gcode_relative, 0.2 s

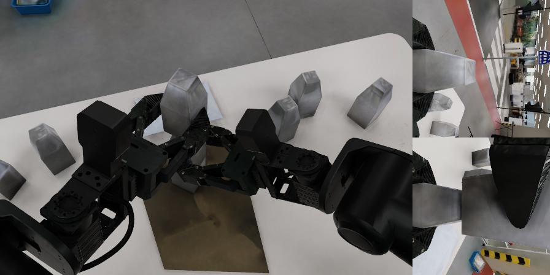R 567 -6 123, 64 65 -42, 71 -70 0, 49. L 565 -22 259, 69 -68 -26, -70 -71 0, 49. Camera 232 42 745, 48 -14 -87, -27 -96 0

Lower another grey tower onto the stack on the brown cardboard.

T1 G91 G1 X0.0 Y0.0 Z0.0 A0.0 B0.0 C0.0 S38.3
T2 G91 G1 X-0.1 Y0.3 Z-1.3 A0.0 B0.0 C0.0 S38.1
